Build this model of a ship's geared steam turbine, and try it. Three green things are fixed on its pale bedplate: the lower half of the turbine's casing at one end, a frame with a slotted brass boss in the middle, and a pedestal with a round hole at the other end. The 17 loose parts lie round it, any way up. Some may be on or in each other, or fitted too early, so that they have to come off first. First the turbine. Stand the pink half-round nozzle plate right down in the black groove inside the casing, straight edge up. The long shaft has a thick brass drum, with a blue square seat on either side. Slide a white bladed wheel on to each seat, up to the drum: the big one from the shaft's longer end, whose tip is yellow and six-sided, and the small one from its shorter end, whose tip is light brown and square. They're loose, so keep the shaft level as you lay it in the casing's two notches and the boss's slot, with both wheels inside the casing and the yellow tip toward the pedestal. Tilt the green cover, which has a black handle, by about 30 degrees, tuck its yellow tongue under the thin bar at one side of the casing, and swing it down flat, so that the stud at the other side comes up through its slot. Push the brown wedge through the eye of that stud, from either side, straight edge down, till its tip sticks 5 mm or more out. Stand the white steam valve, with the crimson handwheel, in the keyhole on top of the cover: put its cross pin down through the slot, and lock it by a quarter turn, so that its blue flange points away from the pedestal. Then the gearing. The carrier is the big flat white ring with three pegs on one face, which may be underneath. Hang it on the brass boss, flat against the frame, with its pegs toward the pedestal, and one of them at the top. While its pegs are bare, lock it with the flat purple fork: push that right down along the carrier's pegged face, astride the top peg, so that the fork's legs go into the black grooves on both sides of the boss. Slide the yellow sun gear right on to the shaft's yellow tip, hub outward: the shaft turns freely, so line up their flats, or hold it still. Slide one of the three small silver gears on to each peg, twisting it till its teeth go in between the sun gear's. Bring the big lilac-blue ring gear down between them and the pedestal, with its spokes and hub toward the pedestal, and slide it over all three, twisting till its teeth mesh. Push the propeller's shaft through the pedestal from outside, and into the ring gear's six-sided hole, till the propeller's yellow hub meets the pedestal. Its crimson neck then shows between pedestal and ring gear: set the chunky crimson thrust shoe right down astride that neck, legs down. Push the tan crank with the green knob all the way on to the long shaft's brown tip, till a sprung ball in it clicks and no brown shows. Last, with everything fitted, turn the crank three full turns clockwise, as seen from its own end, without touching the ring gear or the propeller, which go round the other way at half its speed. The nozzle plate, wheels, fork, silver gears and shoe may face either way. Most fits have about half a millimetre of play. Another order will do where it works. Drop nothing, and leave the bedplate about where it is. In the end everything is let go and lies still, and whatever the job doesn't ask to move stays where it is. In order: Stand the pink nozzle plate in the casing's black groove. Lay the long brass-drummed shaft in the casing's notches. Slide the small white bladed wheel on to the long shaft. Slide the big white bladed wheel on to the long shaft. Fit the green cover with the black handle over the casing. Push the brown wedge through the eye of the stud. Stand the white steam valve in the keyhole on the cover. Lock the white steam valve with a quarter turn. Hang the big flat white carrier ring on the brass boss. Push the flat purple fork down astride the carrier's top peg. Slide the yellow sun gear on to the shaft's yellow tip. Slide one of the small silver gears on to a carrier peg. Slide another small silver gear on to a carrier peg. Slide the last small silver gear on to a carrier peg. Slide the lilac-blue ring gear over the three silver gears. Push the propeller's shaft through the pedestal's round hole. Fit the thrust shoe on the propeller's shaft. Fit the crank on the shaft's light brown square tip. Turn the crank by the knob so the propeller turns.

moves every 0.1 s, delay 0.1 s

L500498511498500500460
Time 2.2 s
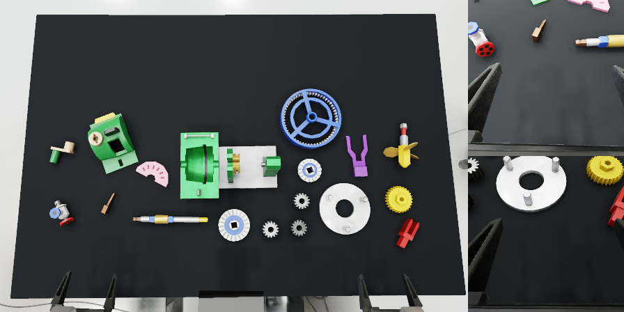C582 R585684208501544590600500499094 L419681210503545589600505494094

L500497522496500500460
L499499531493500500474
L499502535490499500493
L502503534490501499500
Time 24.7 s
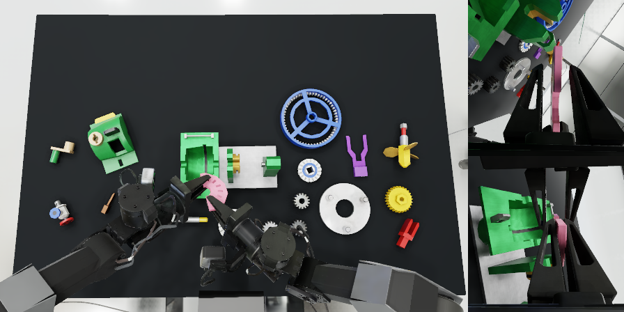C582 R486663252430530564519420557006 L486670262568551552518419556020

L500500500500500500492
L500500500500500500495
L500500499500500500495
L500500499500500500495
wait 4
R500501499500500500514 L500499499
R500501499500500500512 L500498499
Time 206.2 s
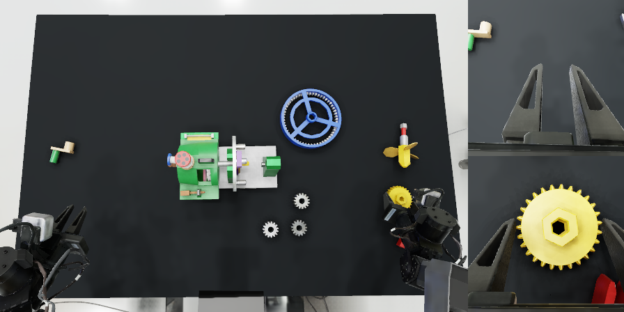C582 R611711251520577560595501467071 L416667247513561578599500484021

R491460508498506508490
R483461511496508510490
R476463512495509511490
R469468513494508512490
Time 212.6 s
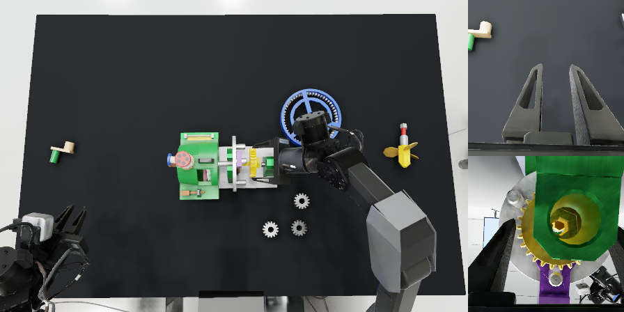C582 R511690274424565503501506400072 L416667247513561578599500484021

R497501500
R497501500
R496500500
R493500500
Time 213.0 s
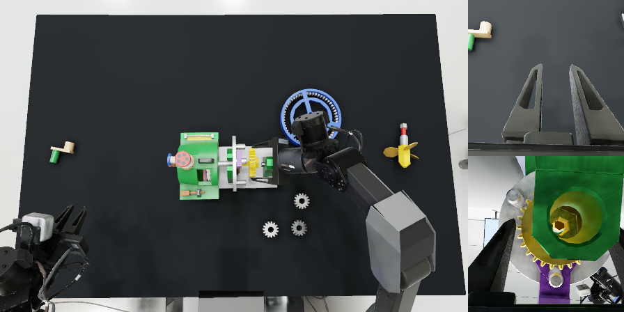C582 R511690274424565504500506400072 L416667247513561578599500484021

R491500499
R490499499
R487499498
R484499498
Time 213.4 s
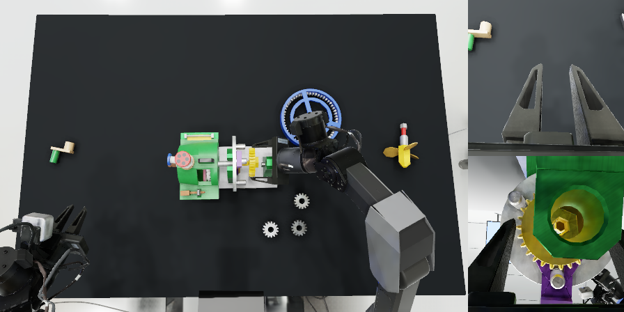C582 R511690274426567504499505400072 L416667247513561578599500484021

R500500500500500500490
hold
hold
hold
R500501499500499502490
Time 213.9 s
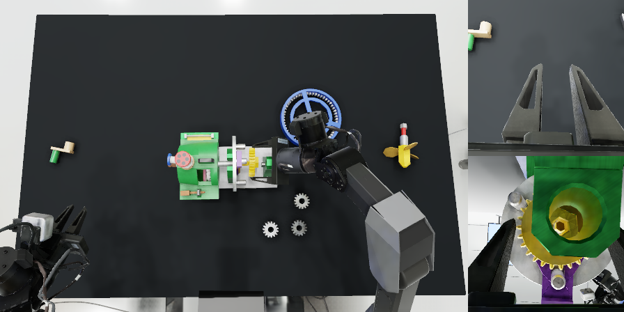C582 R511690274426567504498505400072 L416667247513561578599500484021

R502502498501498504490
R500500498501499503490
R498498498
R499500499495500499490
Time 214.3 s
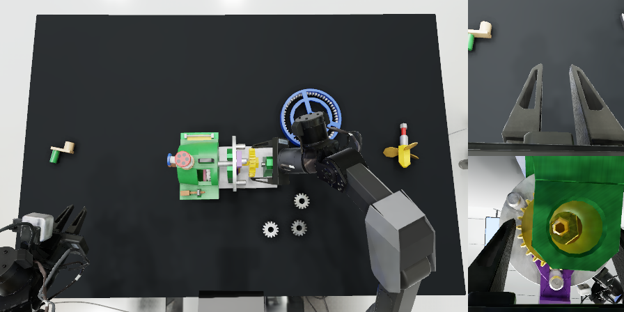C582 R511691274424564504500506400072 L416667247513561578599500484021

R501504501491500499490
R501506503494500500490
R500507502
R500504499504500499490
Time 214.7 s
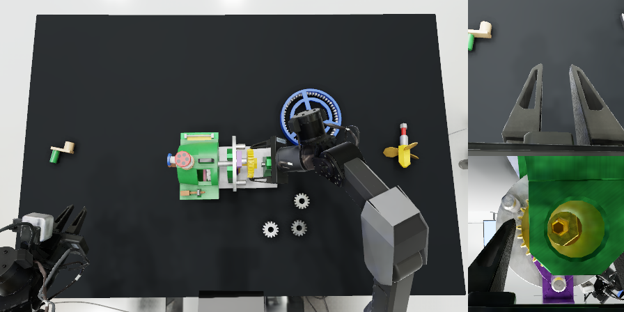C582 R510691273423564499501499400072 L416667247513561578599500484021

R500501498509500499490
R500500498510500499490
R500499498509500499490
R500498498505500499490
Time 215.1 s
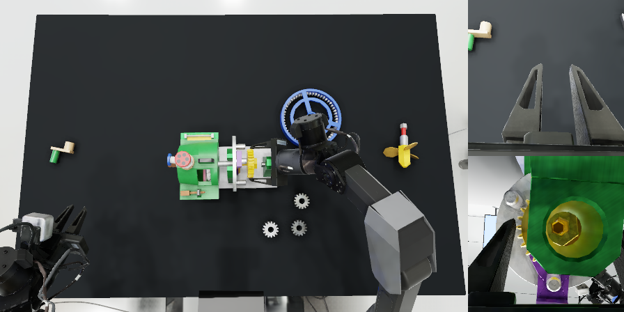C582 R510691274423564505500509400072 L416667247513561578599500484021

R500496498
R500499499495501499490
R501502500491501499490
R501504501494500500490
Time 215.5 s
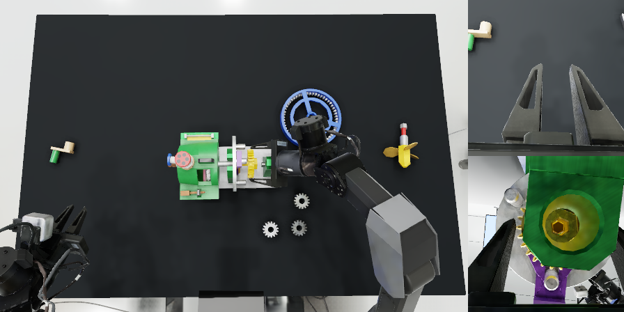C582 R510690273424565506500509400072 L416667247513561578599500484021

R500505501
R498504500
R496502500
R494502500
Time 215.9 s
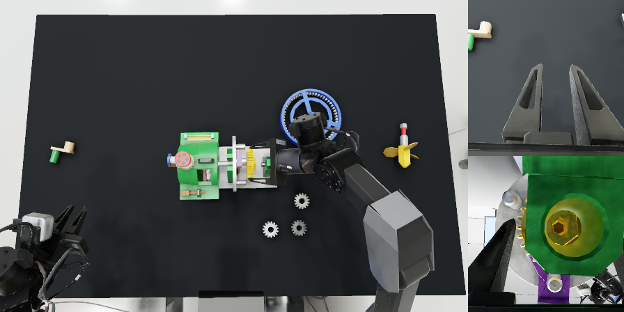C582 R509690273423564503500505400072 L416667247513561578599500484021

R494501500
R494502499
R494502499
R494502500
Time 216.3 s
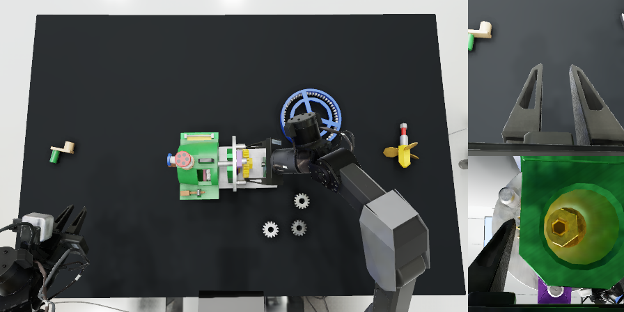C582 R507690273423564503500505400072 L416667247513561578599500484021

R495502500
R496502499
R496502499
R494502499
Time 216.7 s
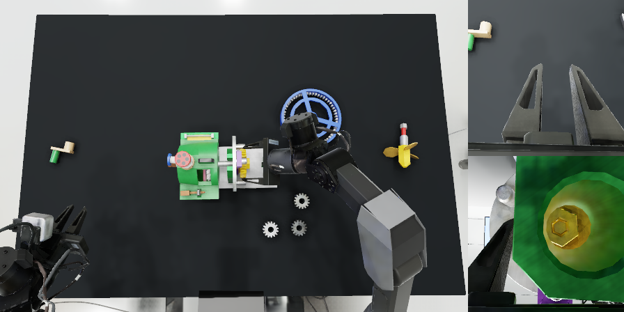C582 R506690274424564503500505400072 L416667247513561578599500484021

R495501499
R495502500
R495502500
R495502500
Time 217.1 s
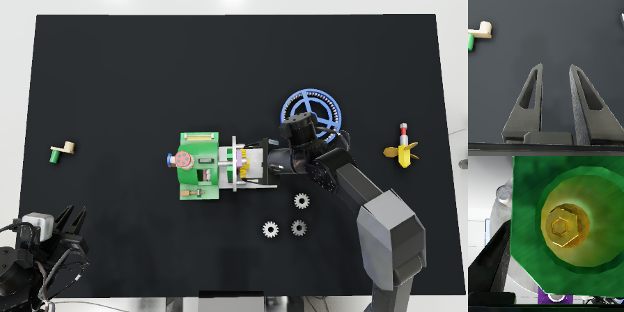C582 R506690273424565503500505400072 L416667247513561578599500484021

R495502500
R495502500
R495502500
R495502500
R499500500500500500522
R503498501499501500522
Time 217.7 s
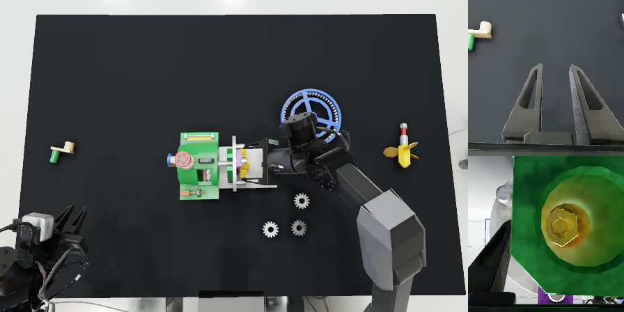C582 R505690274424565503500505400072 L416667247513561578599500484021

R503498501499501500519
R503500501
R506498500
R511494499500500499500
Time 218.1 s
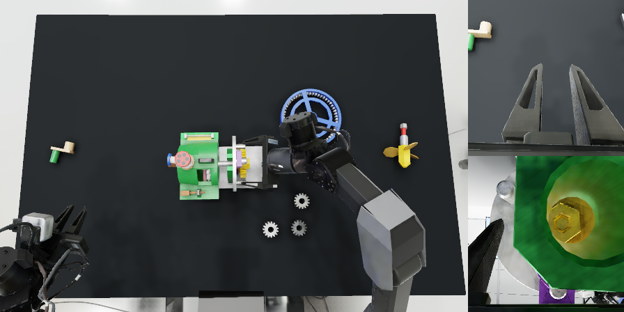C582 R505690274424564503500505400092 L416667247513561578599500484021

R518488499
R524483501
R531480497500502493500
R535479494500502486500
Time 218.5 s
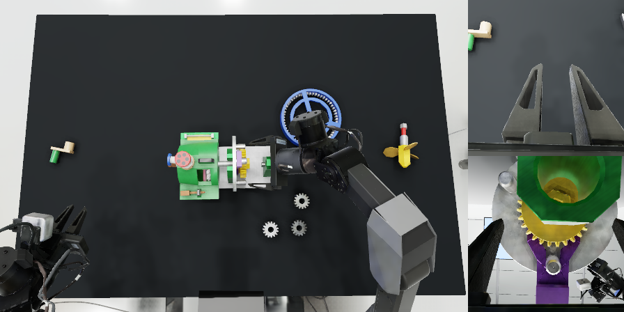C582 R509686273423564502501504400092 L416667247513561578599500484021

R530482486499502483500
R523487481499502482500
R519496474498501481500
R515499470498500481500
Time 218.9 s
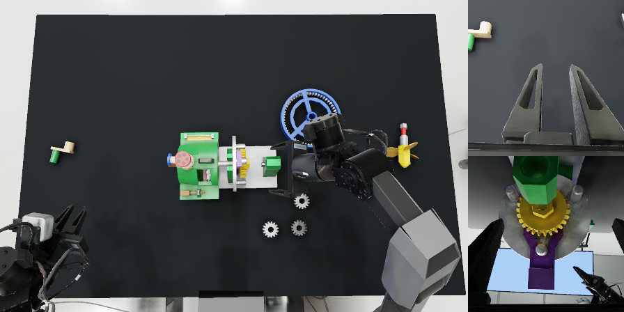C582 R522681268442582504498504400092 L416667247513561578599500484021

R515502470498500481500
R514504469498499481500
R513506470498499481500
R511508469498500481500
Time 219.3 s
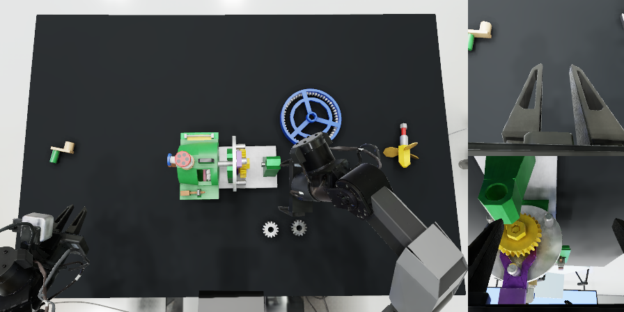C582 R528682258466594503497503400092 L416667247513561578599500484021

R511511469497500481500
R511514468497499480500
R511517470497499480500
R510517470497498480500
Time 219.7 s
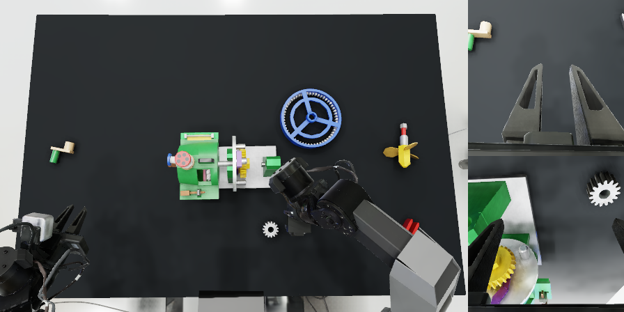C582 R532686247491600502495502400092 L416667247513561578599500484021

R512521471497499480500
R512522473497499480500
R509515482498498487500
R507515487498498489500
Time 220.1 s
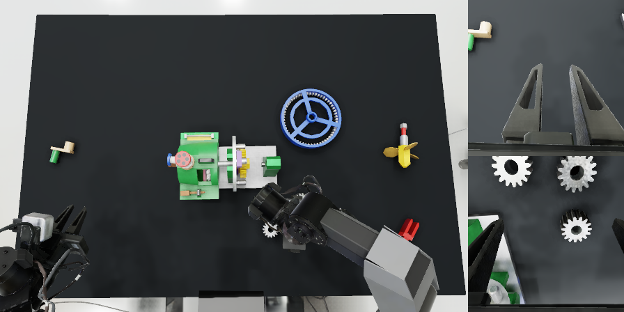C582 R536692238514599500494501400092 L416667247513561578599500484021

R509516490499499489500
R508516490499499489500
R507515491499499490500
R506512494499499493500
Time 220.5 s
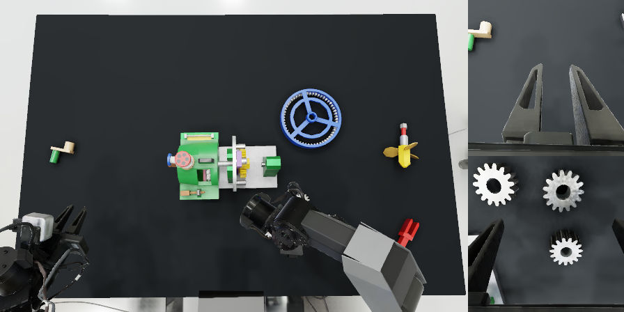C582 R538698234526597499495501400092 L416667247513561578599500484021

R507509497499500496500
R506508499500500497500
R506507500500500497500
R506508500500500496500
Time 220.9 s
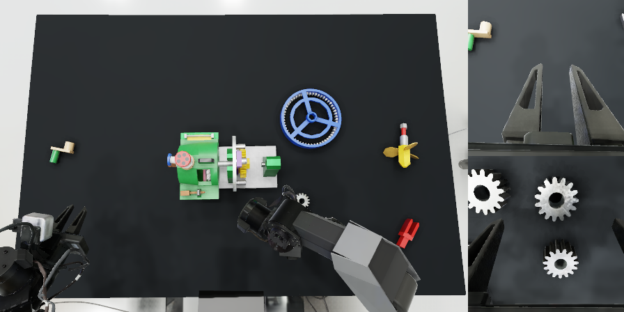C582 R539702232531595499496500400092 L416667247513561578599500484021

R507508501500501496500
R506507500499501497500
R505503500
R504501501
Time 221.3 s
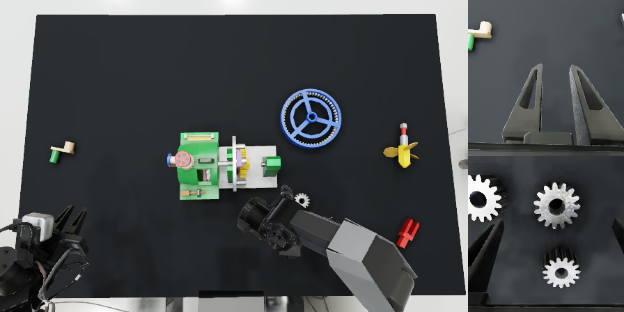C582 R540704232533594498496500400092 L416667247513561578599500484021

R504501501
R504501501
R504501500
R503500500
hold
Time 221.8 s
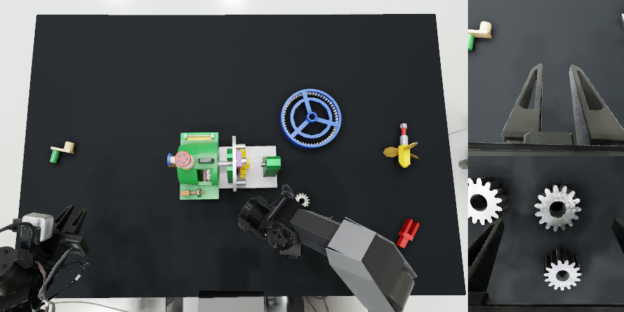C582 R541704232534594498495500400092 L416667247513561578599500484021

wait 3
R502503500501499500468
R503505500501499500468
R503505500500500500480
R503505501
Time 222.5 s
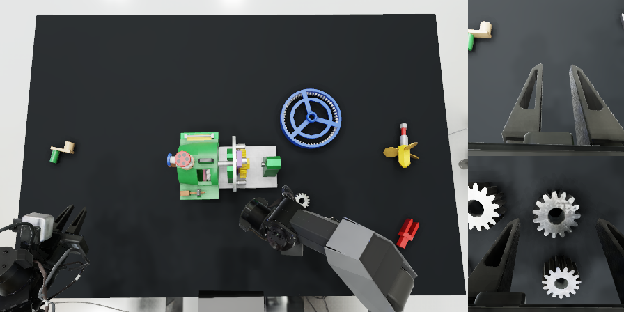C582 R542706232535594498496500400064 L416667247513561578599500484021

R503506501
R503506500
R501503500
R501503501
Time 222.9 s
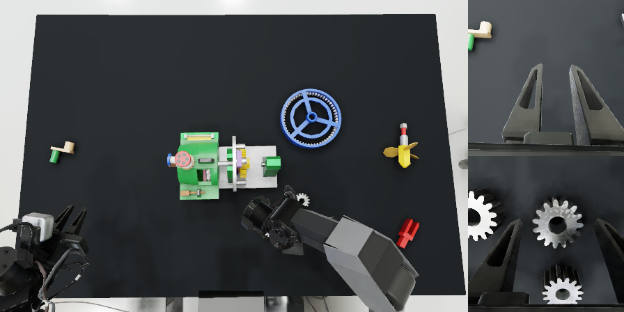C582 R543708232536593498496500400061 L416667247513561578599500484021

R502505501501499500500
R503507500
R502504500
hold
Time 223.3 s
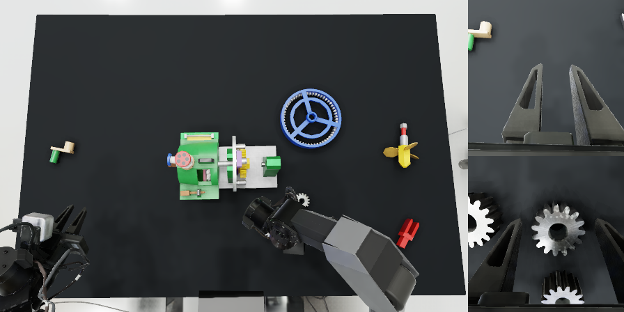C582 R544710232536593499497500400061 L416667247513561578599500484021

hold
hold
hold
R499499500500500500460
R500499500500500500460
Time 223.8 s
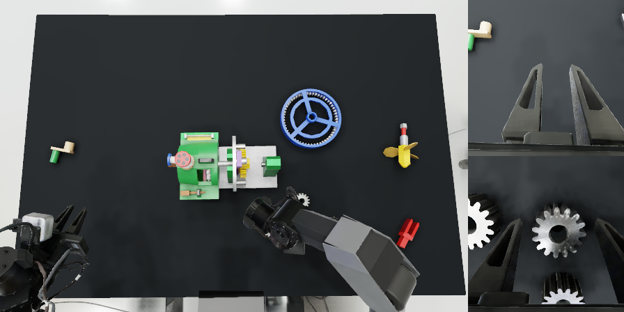C582 R544710232536593499497500400061 L416667247513561578599500484021

R499500500500500500460
R499500500500500500460
R499500500500500500460
R500500500500500500460
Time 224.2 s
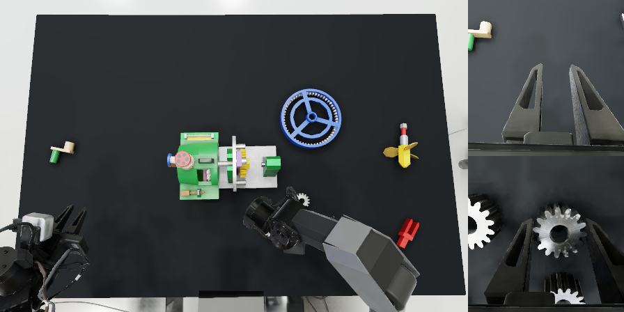C582 R544710232536593499497500400042 L416667247513561578599500484021

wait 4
R499488500
R498476500
R497466504501500508490
R494463507501500517490
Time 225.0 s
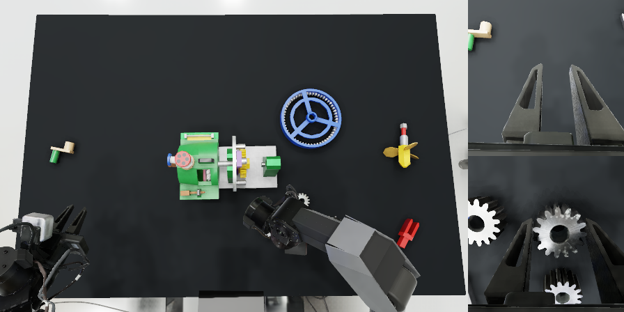C582 R544706232536593498496499400042 L416667247513561578599500484021

R493464514501501521490
R491467520502502521490
R492473523502503521490
R491476523502502521490
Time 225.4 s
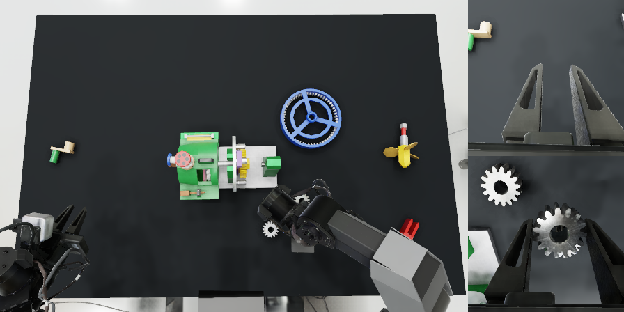C582 R540694236510599497498497400042 L416667247513561578599500484021

R491477524502502520490
R490478525502502520490
R490481526502502520490
R490483526501503520490
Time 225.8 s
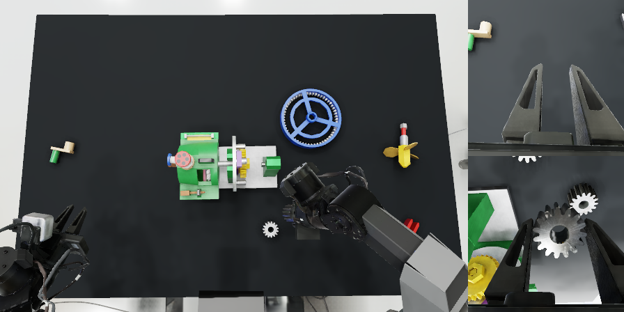C582 R535686244482598496499496400042 L416667247513561578599500484021

R490484526501503519490
R489485526501502519490
R488487526501501519490
R488489526501501519490
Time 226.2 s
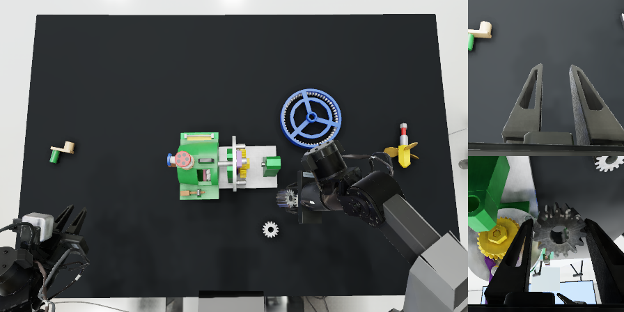C582 R530680253456590496498494400042 L416667247513561578599500484021

R488490526501502519490
R488491525501502520490
R487492524501501520490
R488494524501501519490
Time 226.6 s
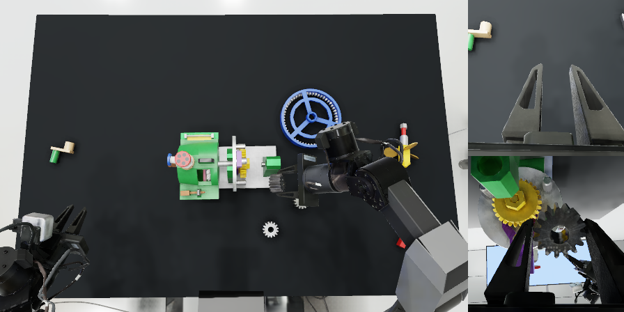C582 R524676261433574496499493400042 L416667247513561578599500484021

R487496523500501519490
R486498521500501519490
R492500513500501511490
R492503510500501510490
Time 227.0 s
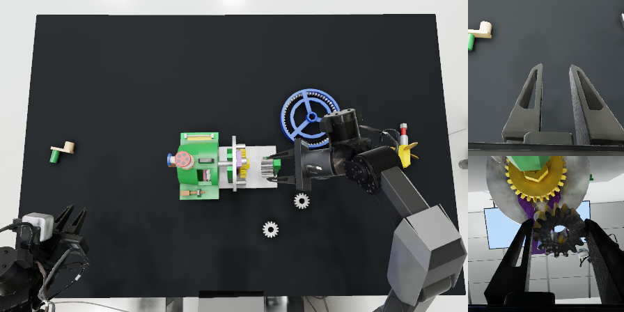C582 R519675269417556496500493400042 L416667247513561578599500484021

R490501509500500513490
R490502509500500512490
R492504505499500509490
R493502503501500507490
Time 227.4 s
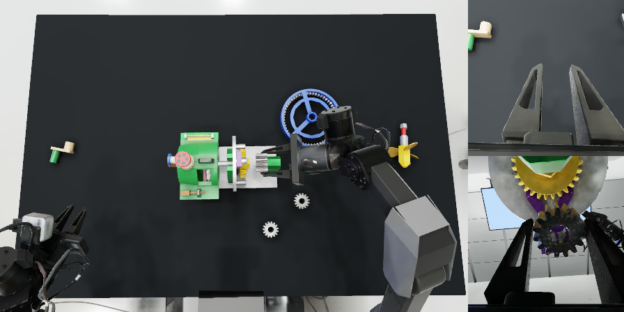C582 R515676272410543496500492400042 L416667247513561578599500484021

R493502501501500506490
R493501500500499505490
R493499500500499503490
R493498501
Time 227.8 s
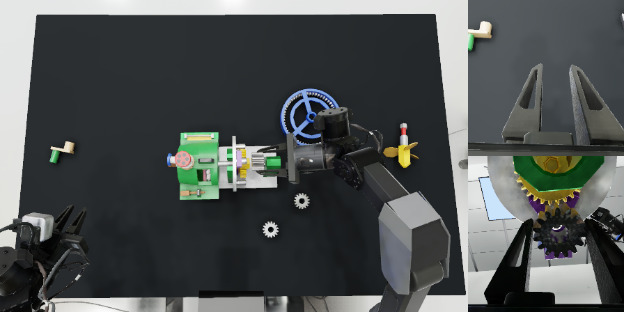C582 R513678273407537496500491400042 L416667247513561578599500484021

R494496501
R495495500
R497495500
R498495500
